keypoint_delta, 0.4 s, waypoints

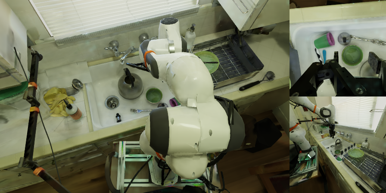R 125 848 535, 9 98 -15, -98 6 -21, 59. Camera 1075, 0 89 45, 100 0 0

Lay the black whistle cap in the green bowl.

R445552498502500491493499491
